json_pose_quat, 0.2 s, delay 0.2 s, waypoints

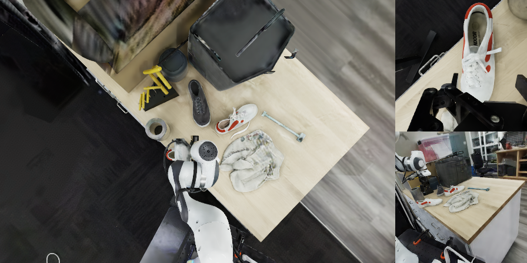R 486 305 126, -8 16 -98, 89 46 0, 88. Camera 485 278 1493, 7 3 -100, 44 -90 0
{"arm": {"position": [0.486, 0.305, 0.126], "rotation": [0.077, -0.516, -0.852, -0.046], "gripper": 0.088}}

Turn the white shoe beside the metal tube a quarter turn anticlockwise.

{"arm": {"position": [0.482, 0.317, 0.036], "rotation": [0.078, -0.516, -0.852, -0.045]}}
